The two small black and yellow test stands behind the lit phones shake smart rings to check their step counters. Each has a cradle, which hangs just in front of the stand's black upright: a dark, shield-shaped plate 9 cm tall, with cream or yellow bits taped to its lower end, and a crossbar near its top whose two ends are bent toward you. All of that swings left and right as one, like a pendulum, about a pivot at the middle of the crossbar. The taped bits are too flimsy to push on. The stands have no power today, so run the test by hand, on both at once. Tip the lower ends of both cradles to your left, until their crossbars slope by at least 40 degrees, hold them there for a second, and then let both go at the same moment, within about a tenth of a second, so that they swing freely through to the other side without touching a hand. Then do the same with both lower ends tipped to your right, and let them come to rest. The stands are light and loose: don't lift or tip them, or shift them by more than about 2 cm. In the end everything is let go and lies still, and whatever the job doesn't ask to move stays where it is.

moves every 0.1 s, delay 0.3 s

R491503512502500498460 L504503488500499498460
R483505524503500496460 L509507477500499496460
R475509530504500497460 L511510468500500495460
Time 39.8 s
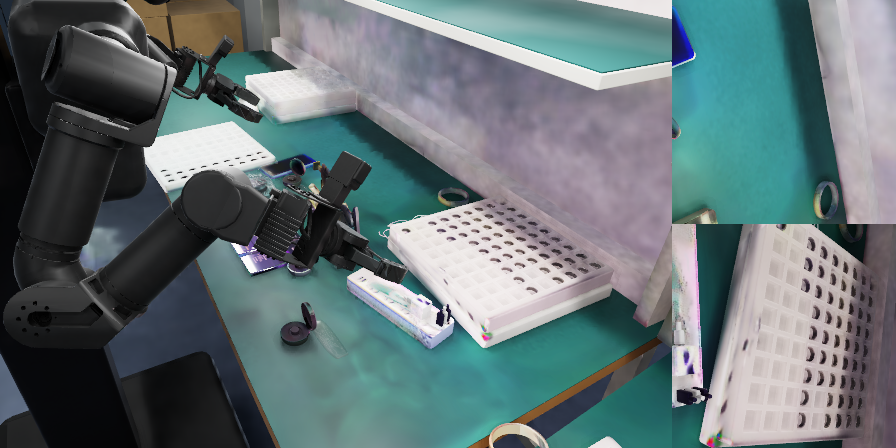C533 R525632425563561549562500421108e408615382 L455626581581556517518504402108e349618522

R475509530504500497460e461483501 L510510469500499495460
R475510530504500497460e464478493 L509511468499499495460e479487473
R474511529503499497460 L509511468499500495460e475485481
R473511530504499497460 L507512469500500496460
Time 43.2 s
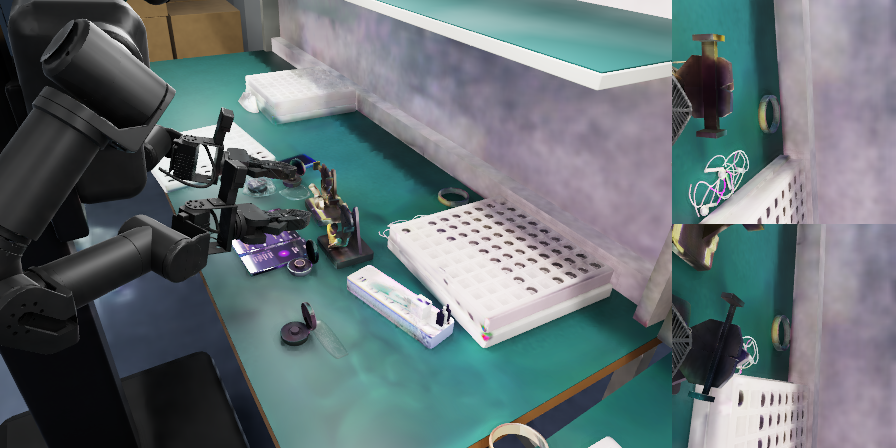C533 R488643479577526558560500420000e394603372 L476642528593527525526500403000e332609513

R532498496500505499500 L532495496501503499500
R524503501 L524501499
R518508505 L519507501
R510514506e516508503 L511516501e512504514
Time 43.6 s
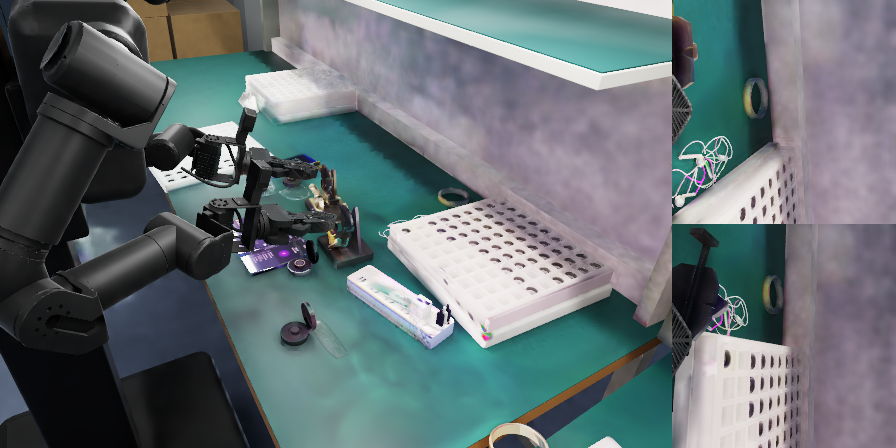C533 R501644476583526550552500415000e399609376 L489641526594526523524500403000e344617517

R504516504e515505499 L504519501e506501517
R500515503 L500520501
R499510501 L500513500
R499508503 L499509502
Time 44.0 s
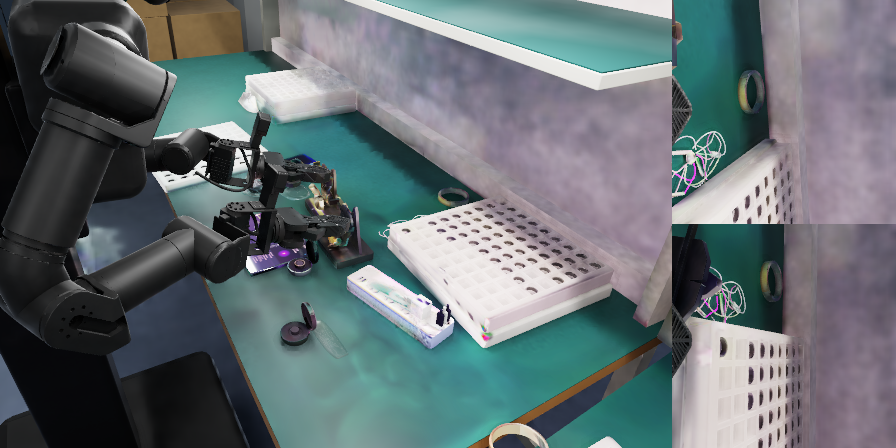C533 R508648477584526548550500413000e405613379 L497644526594526522523500403000e352620519

R498507506 L499507504e500499511
R498506507e510503501 L498507506e500498513
R498504506e512503499 L498505505
R498503506 L498504503
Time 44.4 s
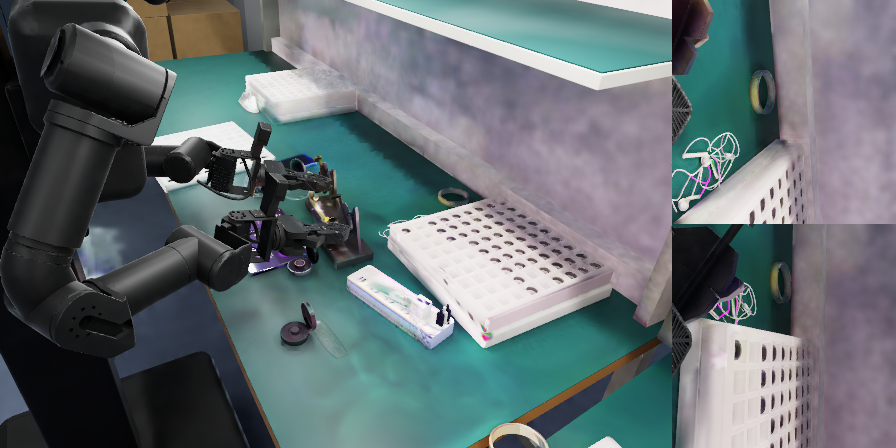C533 R508652478584526548550500414000e407613379 L497649527594526522523500403000e352620522

R498504505 L498505504
R499504504 L498506505
R499503504 L498505504
R499501503e506501500 L499503502e500499506
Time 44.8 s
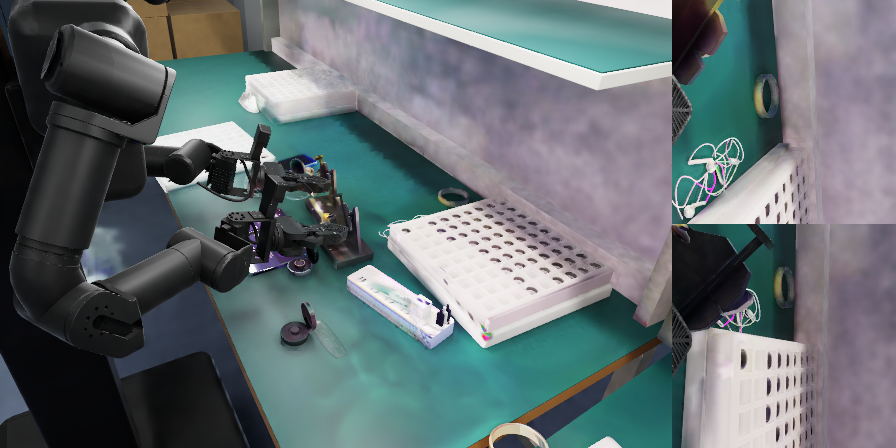C533 R507654480584526549550500414000e410614379 L496651528594526522523500403000e352619524

Re506501498 L499502501e500499506
hold
hold
hold
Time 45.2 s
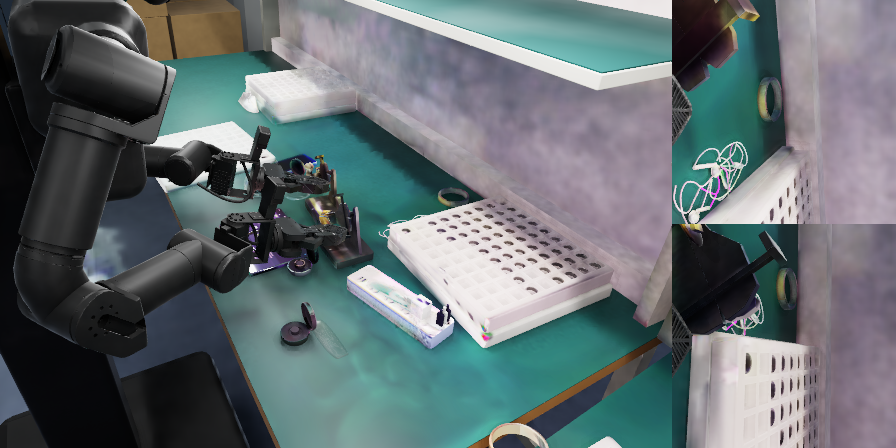C533 R507655481584526548550500413000e411615380 L496652530594526522523500403000e352619526

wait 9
R486499495 L485498497
R472497490 L471497494
R462499488 L463498492
R475500492 L476498495
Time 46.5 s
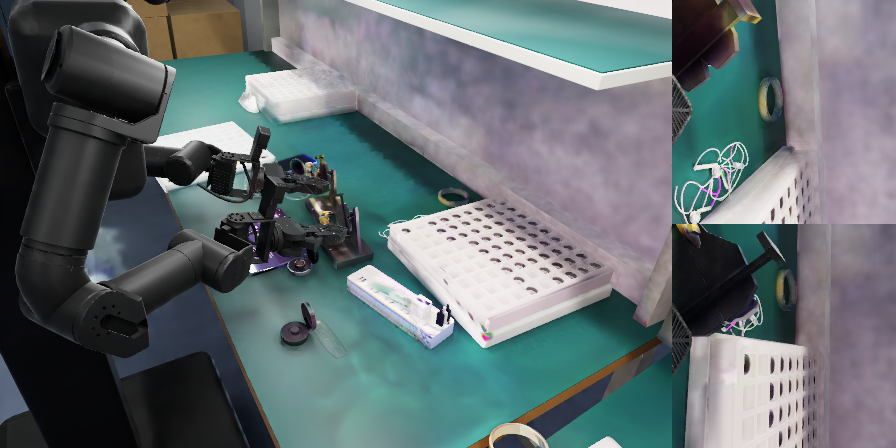C533 R506655481584525548550500413000e411615379 L495652530594526522523500403000e351619526

R478489504500498500500 L476488509
R477476514500496499500 L472475522
R482471522500494501500 L477471532e473477514
R492470525500494501500 L486471535e481482512
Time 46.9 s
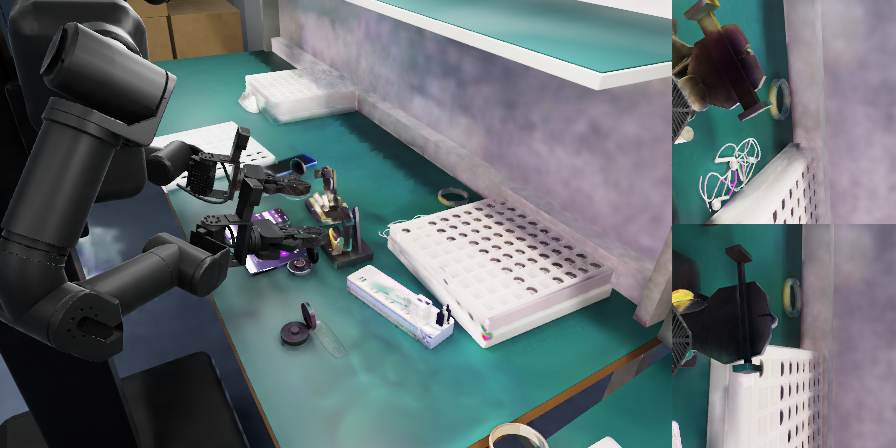C533 R496654478584526549550500414000e406611375 L485652527594526522522500403000e342614527

R499479517501496499500 L494482524
R500491507 L498492509
hold
hold
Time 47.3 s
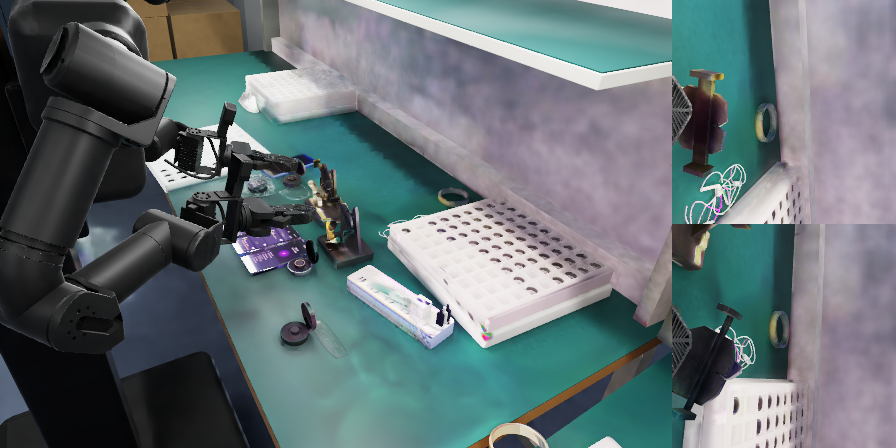C533 R490644485580527554556500417000e405610374 L476642538594526521522499403000e333606533

hold
hold
hold
hold
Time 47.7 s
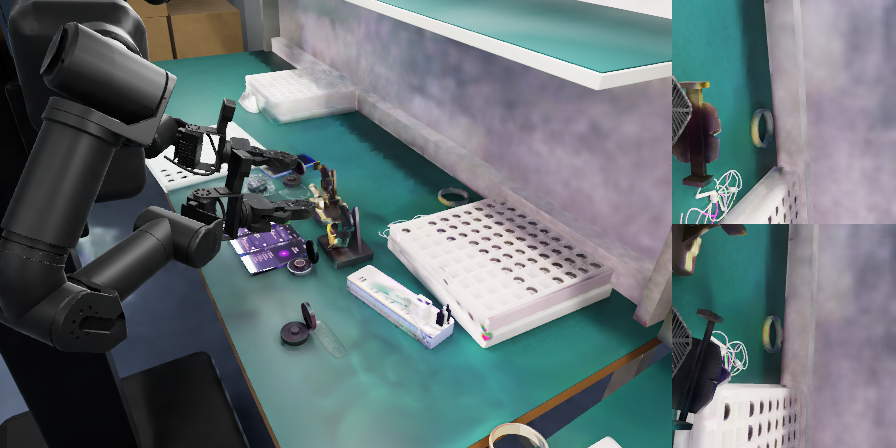C533 R490642487580525555557500418000e406610374 L476640540594526522523500403000e332606534

hold
hold
hold
hold
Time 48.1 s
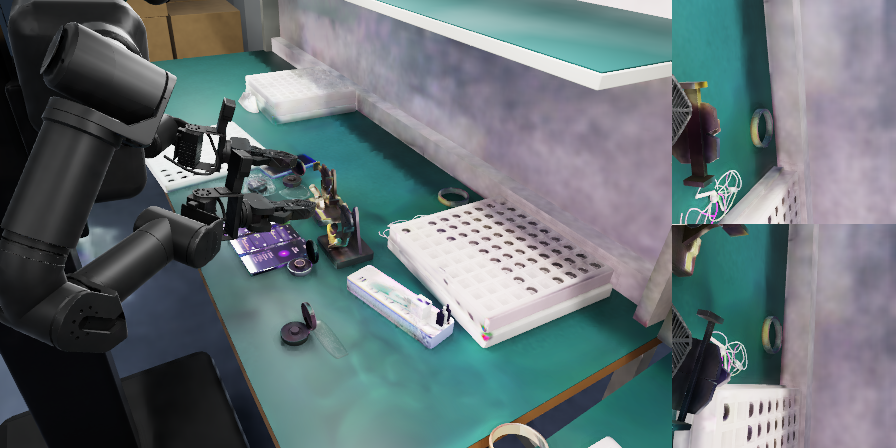C533 R490642487579525555557500418000e406611375 L476640540594526522523500403000e332606534

hold
R506497512 L508499508
R512494524 L517498517
R515490531 L522495523
R515490531 L523494524
R515498524 L521500517
R515506516e522510513 L519506511
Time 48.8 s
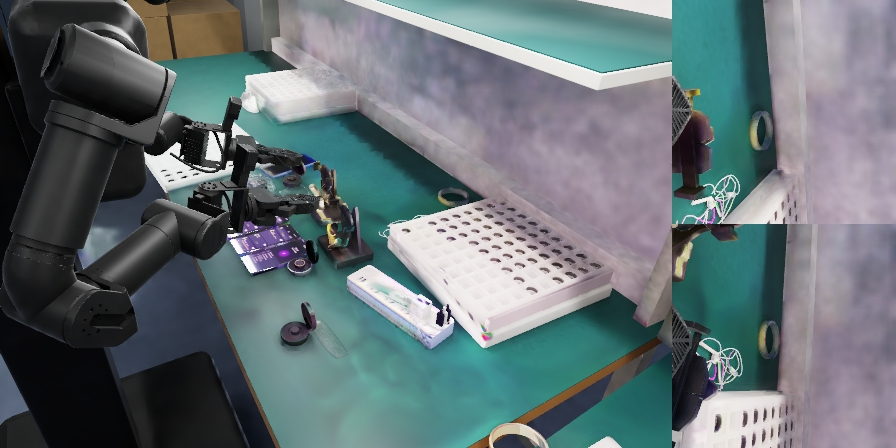C533 R493641493579526555557499418000e407614380 L480640544594526521522500402000e335608535

R508520508e520506504 L511516503
R503523505 L504519501
R498526503 L500519500
R499521502 L500516500
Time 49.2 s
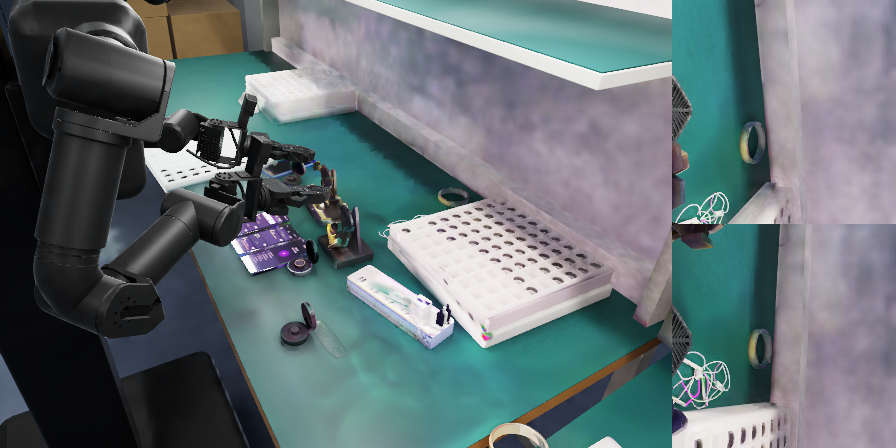C533 R498641501579526555557500418000e412619388 L487641549594526522523500403000e341611537

R500513501e510501499 L501510500e502504492
R501509497e513500495 L502507497e503504492
R503507495 L502506496
R503507494 L502507495
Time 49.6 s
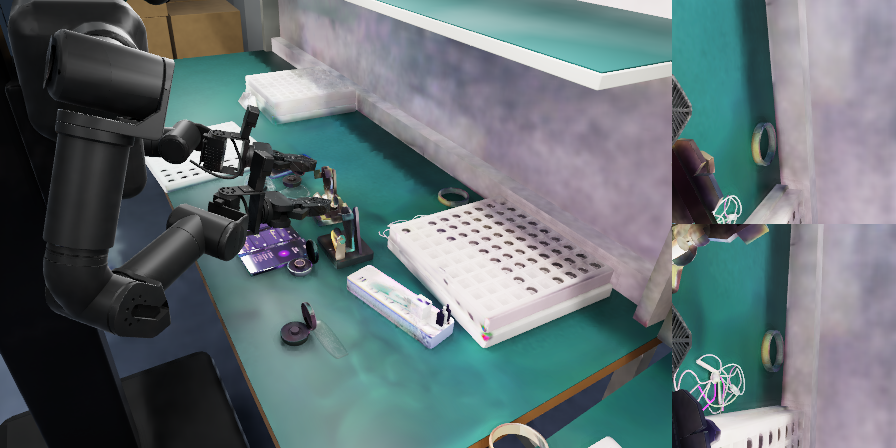C533 R498650503579525555557500418000e415620389 L488648550594526522522500403000e343613535

R502507494 L503505496
R502506494 L503504496
R502508494e508499494 L502503496
R502508494e508499494 L502504496
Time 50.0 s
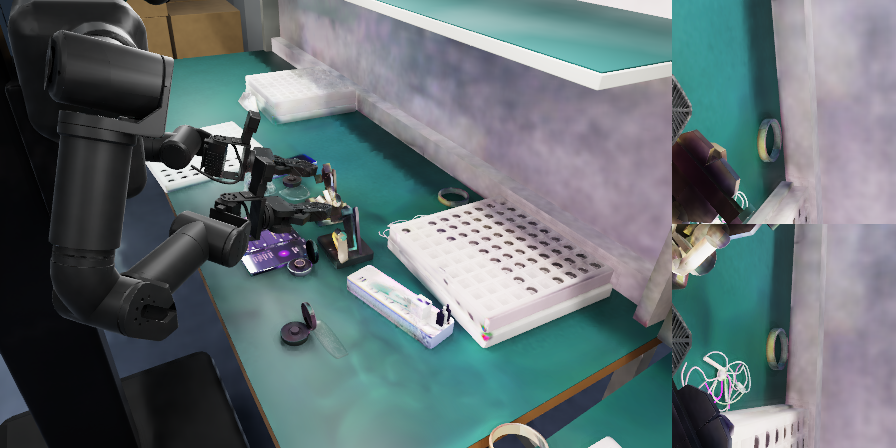C533 R499652502579525556557500418000e418620387 L488650548594526522522500403000e344614533

R502505496 L502504497
R501503498 L501502499
R500502499
R500502499
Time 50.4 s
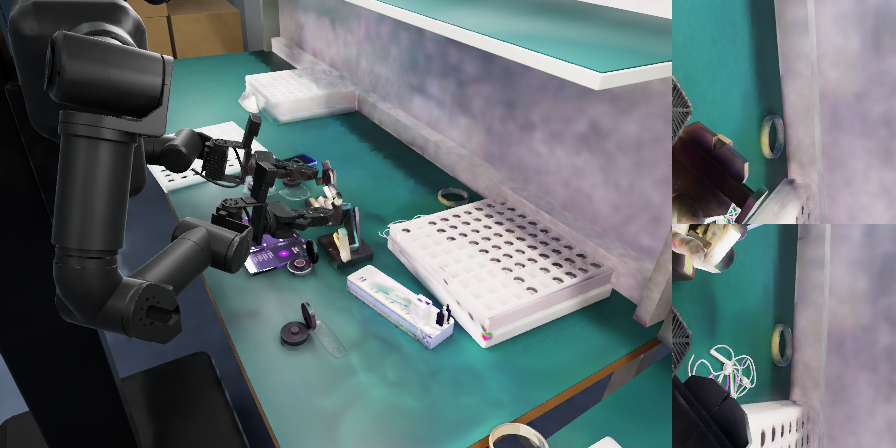C533 R500654500579525555557500418000e420619386 L489652547594526522522500403000e345615532

hold
hold
hold
hold
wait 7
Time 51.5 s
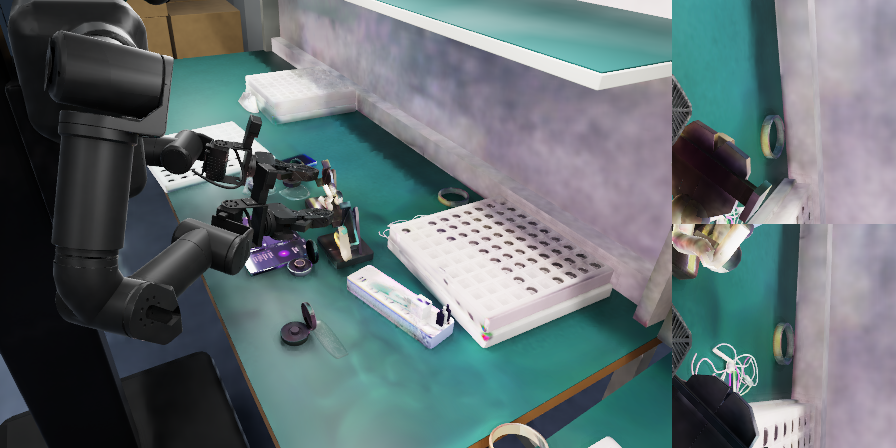C533 R500655499579525555557500418000e420619385 L489653546594526522523500403000e345615532

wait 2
R488498491 L487498494
R476497482500500501500 L474497488
R468498478 L466498484
R478498486 L477499489
R486482483500499501540 L479482500500501501540
R489462476500500500540 L475463509500501500540
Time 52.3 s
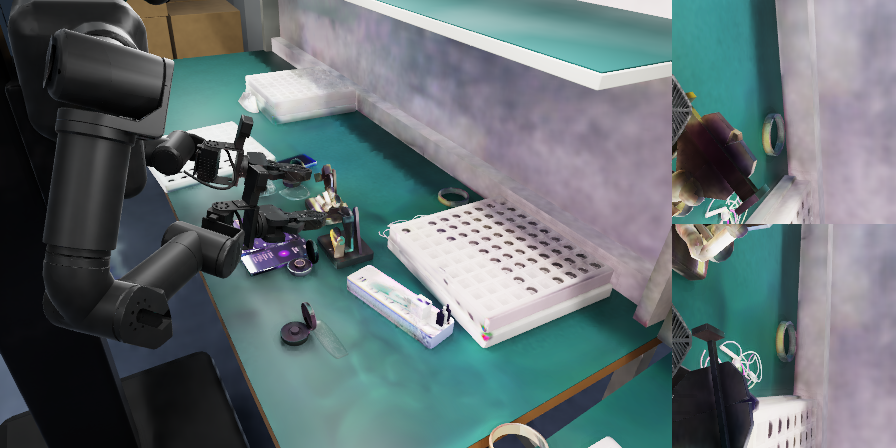C533 R496654496580525555557500418000e418617382 L484652544594525522523500403000e341613531

R493452472500500500540e491476467 L476451515500500499540e470472508
R497450474500499500540e492475469 L480451516500500500540e475473505
R500468484500500500540 L490468510501500500540
R499490495500500500540 L497489503501501500540
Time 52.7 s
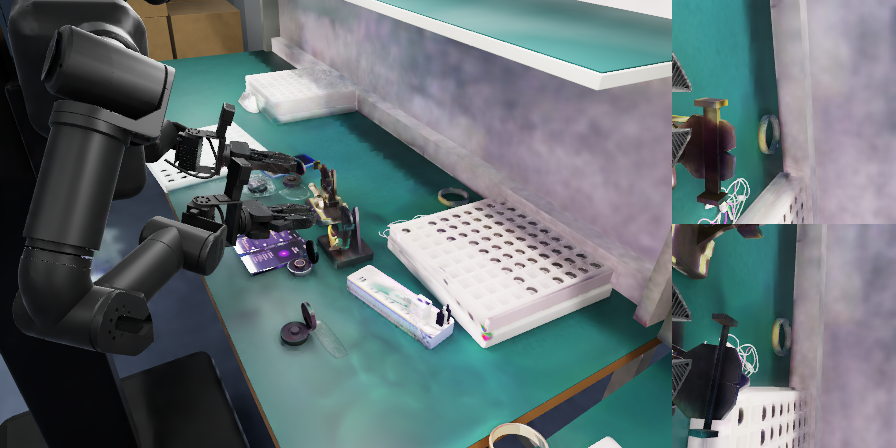C533 R489647488579526555557500418026e416612372 L475644544594526521522500402026e331605533

R499501499500500500540 L499501499500501501540
R500500500500500500533 L499500499500500500533
R500500500500500500521 L499500499500500500521
R500500500500500500510 L500500499499500500510
